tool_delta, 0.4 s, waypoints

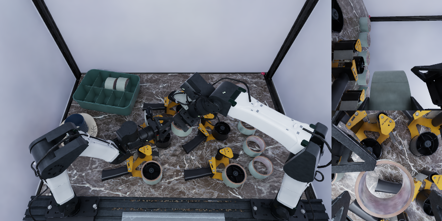R 57 633 412, -37 87 32, 64 -1 77, 94. L 7 690 414, 87 3 48, 2 -100 2, 48. Camera 860, -2 82 57, 100 2 0

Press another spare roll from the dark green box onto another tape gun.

R503494498502503499501 L501501499500501501484
